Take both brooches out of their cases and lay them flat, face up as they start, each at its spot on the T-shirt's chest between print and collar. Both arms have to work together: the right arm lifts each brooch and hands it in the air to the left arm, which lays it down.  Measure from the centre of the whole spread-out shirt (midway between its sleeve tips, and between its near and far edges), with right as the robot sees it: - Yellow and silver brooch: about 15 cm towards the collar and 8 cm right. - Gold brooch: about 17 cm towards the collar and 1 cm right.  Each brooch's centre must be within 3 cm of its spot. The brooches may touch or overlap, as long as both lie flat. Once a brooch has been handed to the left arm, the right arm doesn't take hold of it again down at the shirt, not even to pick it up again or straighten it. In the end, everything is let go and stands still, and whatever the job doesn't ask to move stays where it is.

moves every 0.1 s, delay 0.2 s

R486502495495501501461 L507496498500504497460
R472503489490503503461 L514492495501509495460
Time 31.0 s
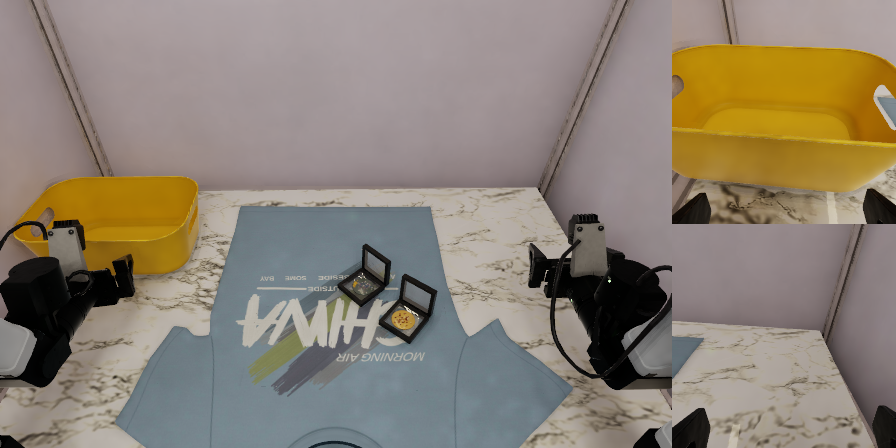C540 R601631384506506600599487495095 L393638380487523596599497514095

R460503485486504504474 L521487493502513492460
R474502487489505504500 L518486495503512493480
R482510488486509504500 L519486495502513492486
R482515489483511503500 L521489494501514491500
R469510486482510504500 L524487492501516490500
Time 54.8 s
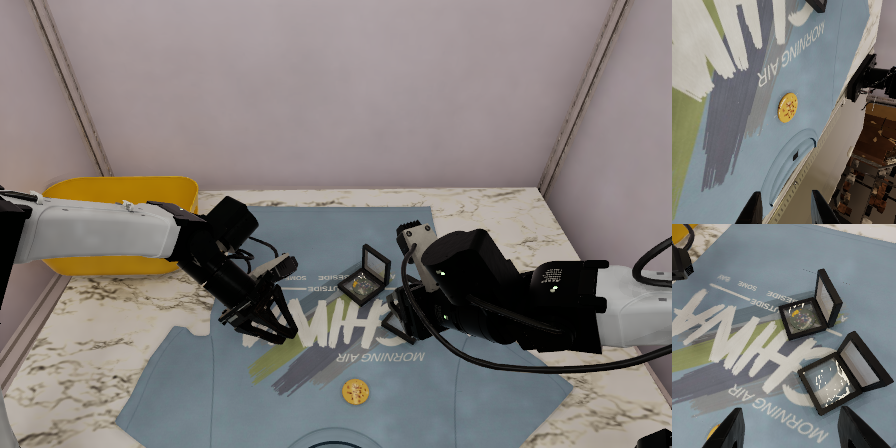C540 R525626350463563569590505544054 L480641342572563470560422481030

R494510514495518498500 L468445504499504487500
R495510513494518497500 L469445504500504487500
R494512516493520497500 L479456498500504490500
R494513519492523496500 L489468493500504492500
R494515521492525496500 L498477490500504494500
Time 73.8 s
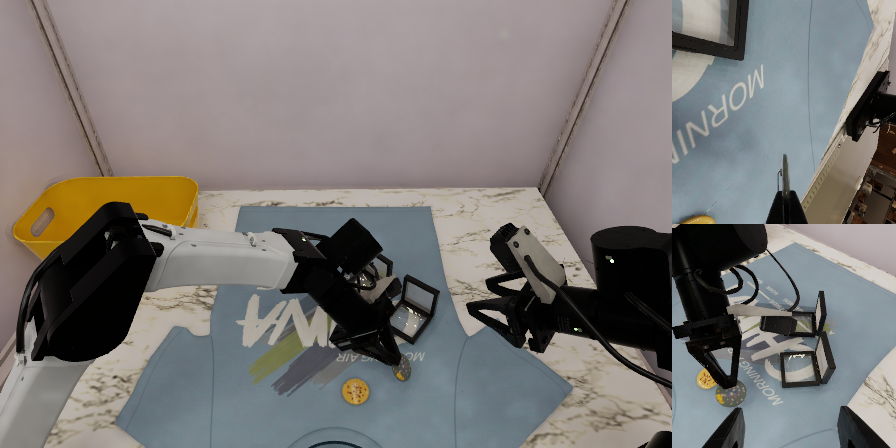C540 R549616341436548559567498574054 L524650337565570471565429473003

R504507498497502499500 L501513502
R504506498497502499500 L501514501
R504505498497502500500 L501514501
R503504498 L501513501
R502503499 L500514500
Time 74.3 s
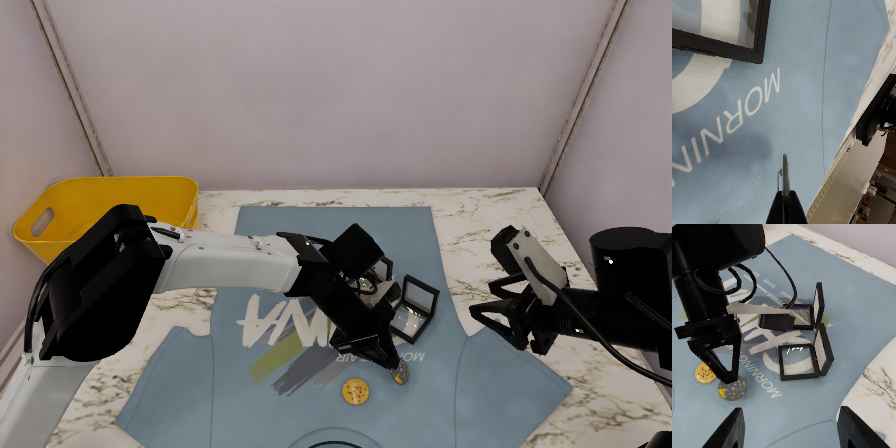C540 R550617341437551559568499573054 L524653337564572472566430473003

R500503500 L499515500
R500503500 L498515499
R500503500 L498514499
R500503500 L498512498
R499503500 L498511498
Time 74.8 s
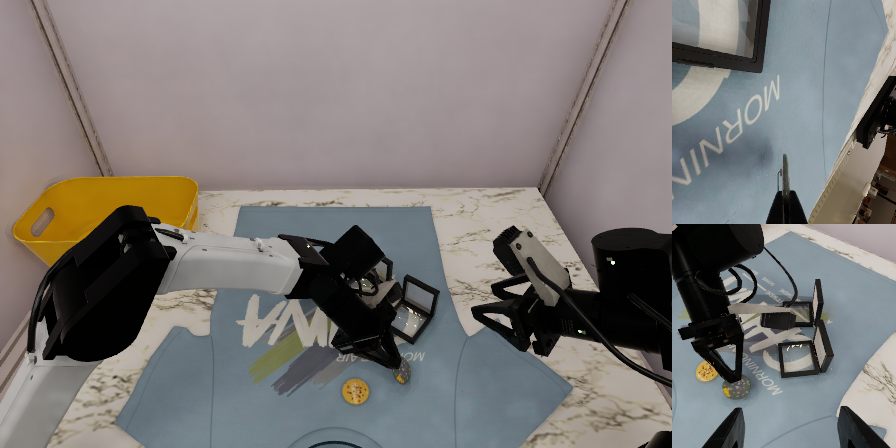C540 R551617340438551559569500572054 L525654338565571472566430472003

R499503500 L498511498
R499503500 L497511498
R499503500 L497511498
R499502500 L498508499
L499503499
hold
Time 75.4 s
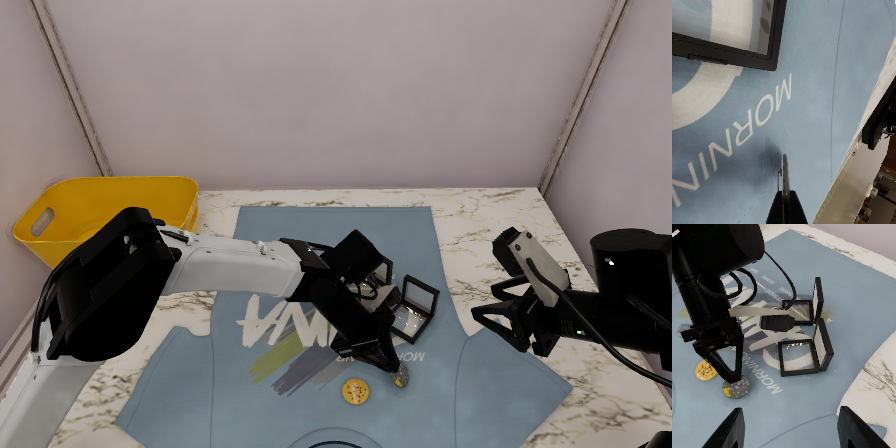C540 R551618340438552559569500572054 L524657337563572472567431473003

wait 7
L500499500500500500529
L500498500500500500529
L500498500500500499523
hold
hold
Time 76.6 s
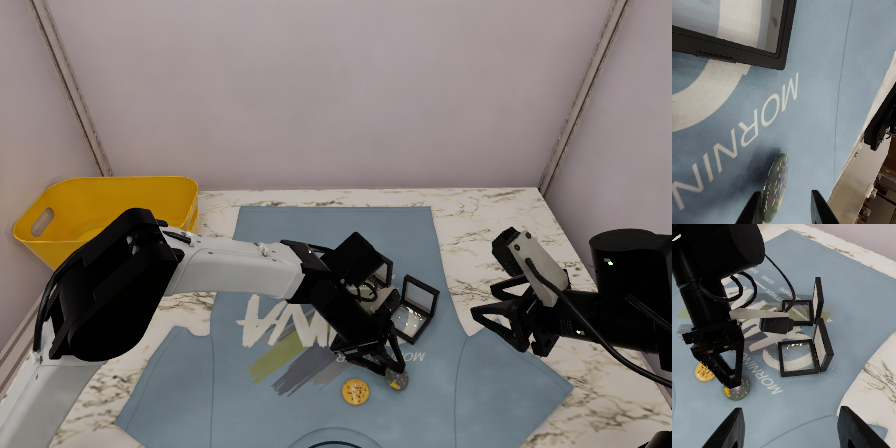C540 R551618341438552559569500572054 L524658337563572471567431473030

L502496501
L502496501
L502496501
L494493504
L486490507
L476481509
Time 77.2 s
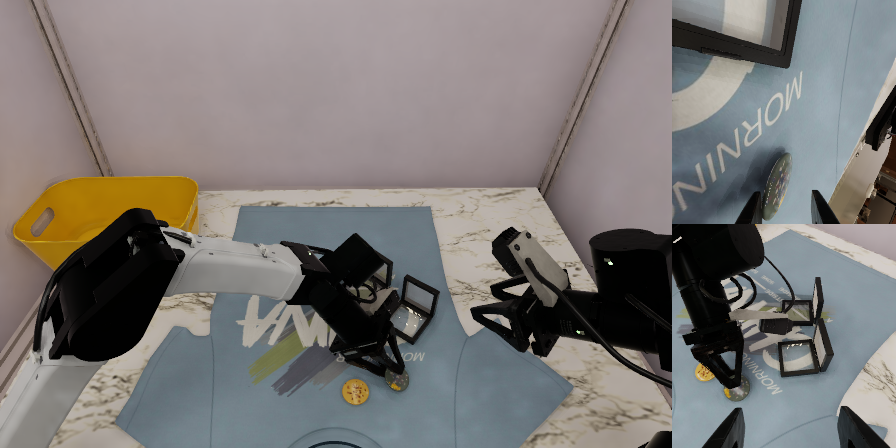C540 R551618341438552559569500572054 L524658337563572471567431474030

L470468511
L464450513502501498500
L460440510502502498500
L456439505
L453442501499503500500
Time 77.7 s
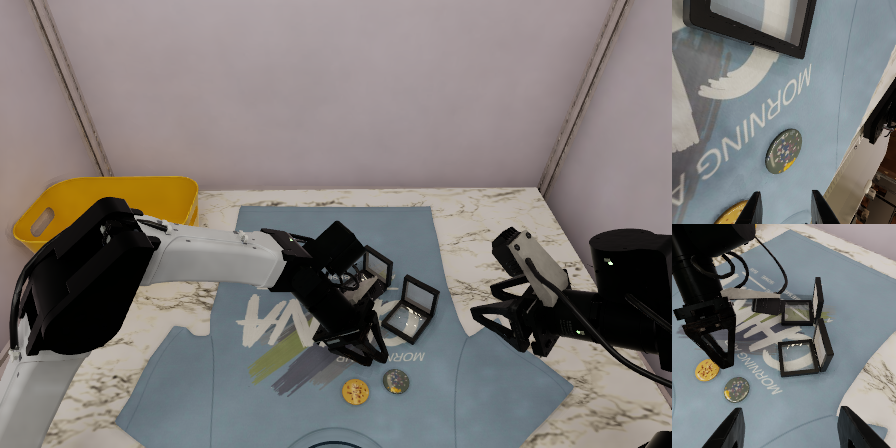C540 R551618341438552559569500572054 L516652341564572473568431474030

L463464497497503502500
L475482494496503502500
L486496492496503502500
L492499494497503502500
L494498495498502501500
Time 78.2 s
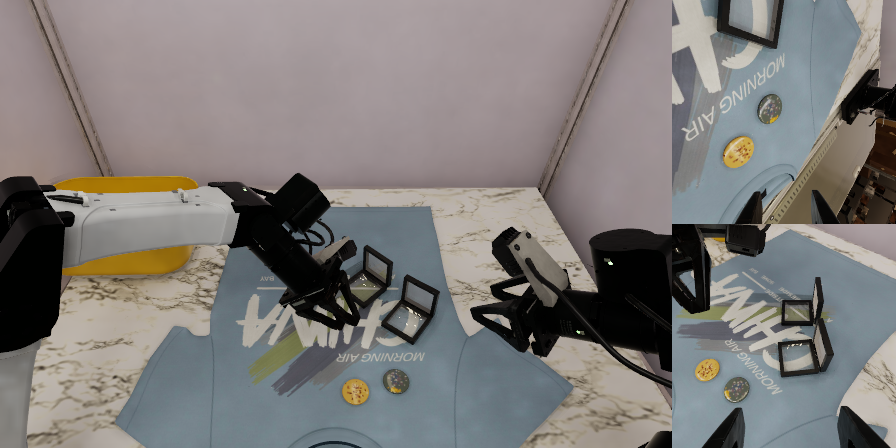C540 R551618341438552559569500572054 L505635343565572474566430473030

L495498496
L497497497
L498497499
L499497500
L499497501
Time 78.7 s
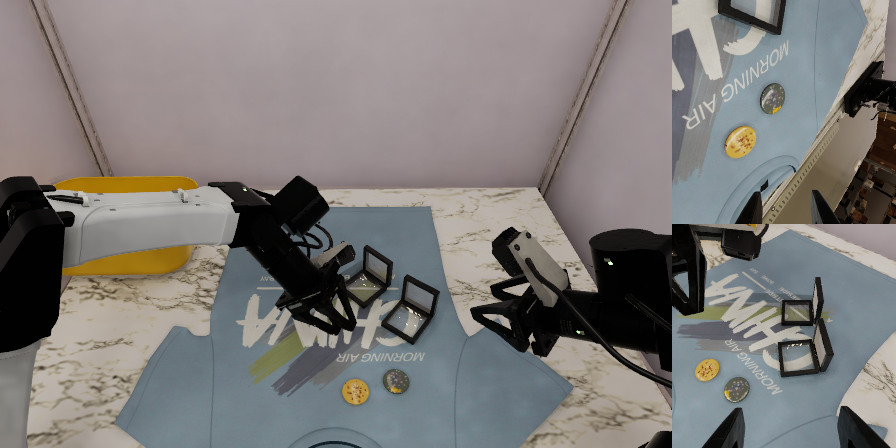C540 R551618341438552559569500572054 L504635341563572471567431473030

L500496502
L500497502
L500497502
L501497501
L501497501
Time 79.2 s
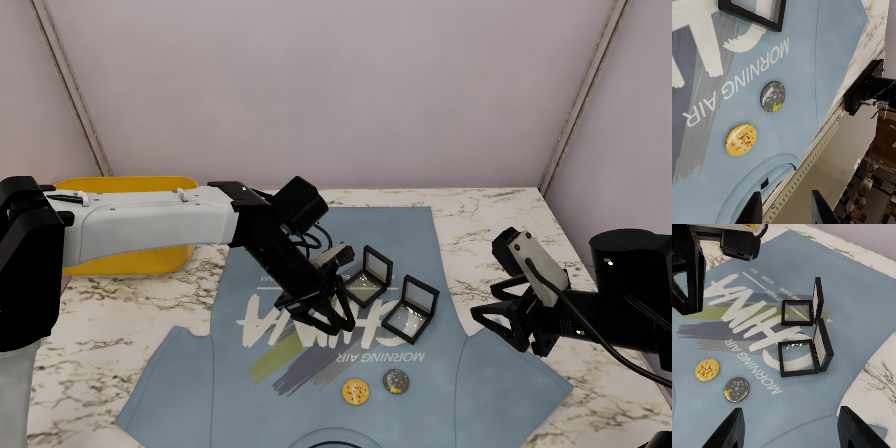C540 R551618341438552559569500572054 L503635341563572471567431474030

L501498501
hold
hold
hold
hold
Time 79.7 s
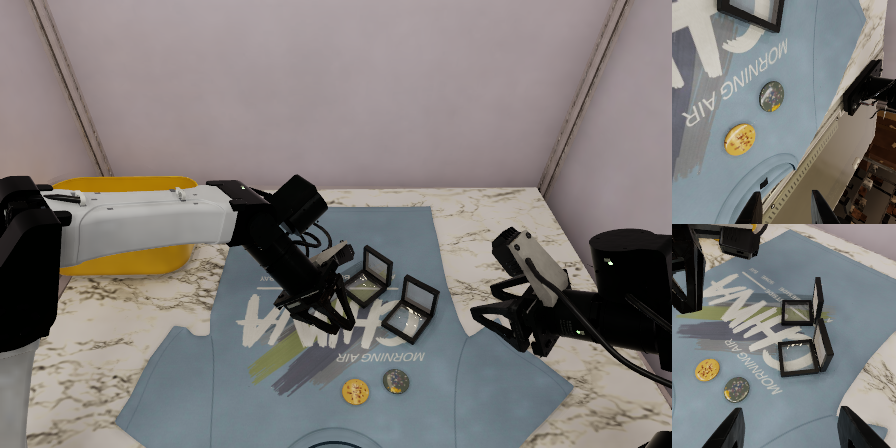C540 R551618341438552559569500572054 L503635341563572471567431473030

hold
hold
hold
hold
hold
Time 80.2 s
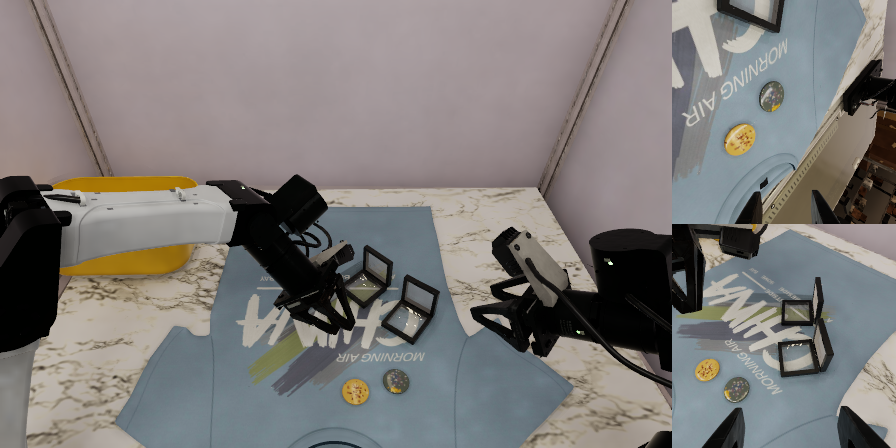C540 R551618341438552559569500572054 L503635341563572471567431473030

hold
hold
hold
hold
hold
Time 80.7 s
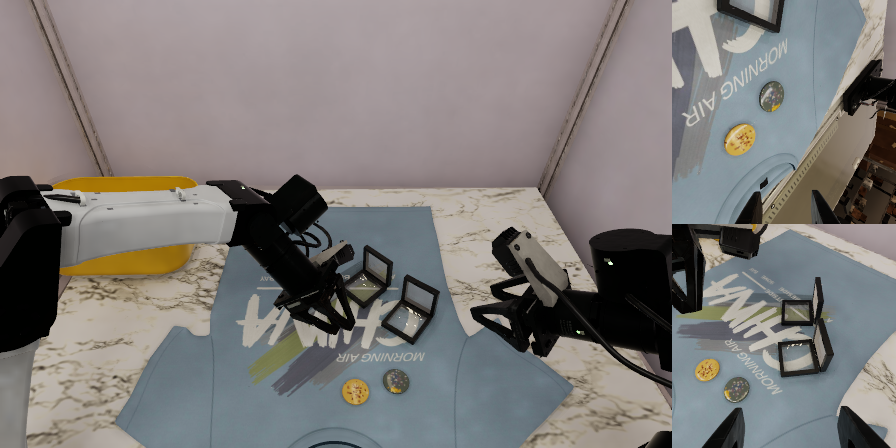C540 R551618341438552559569500572054 L503635341563572471567431473030

done
